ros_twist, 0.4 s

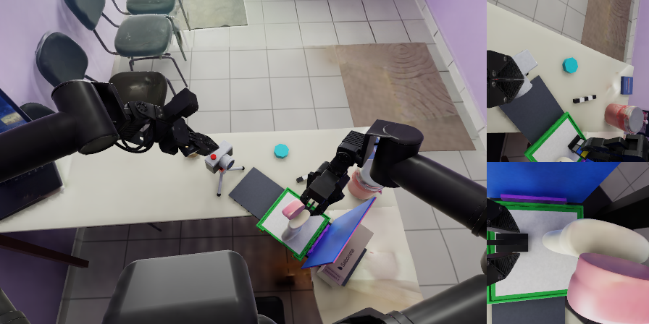R 333 -274 103, -25 23 -94, 68 74 0, 25. L 477 -2 218, 13 -63 -77, -98 -21 0, 0. Camera 81 -72 919, 45 -2 -89, -4 -100 0

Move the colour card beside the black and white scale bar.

right_twist: {linear: {x: -0.001, y: -0.001, z: 0.028}, angular: {x: 0.00, y: -0.01, z: 0.00}}
right_gripper: {position: 0.000}
left_twist: {linear: {x: 0.000, y: 0.000, z: 0.000}, angular: {x: 0.00, y: 0.00, z: 0.00}}
left_gripper: {position: 0.000}
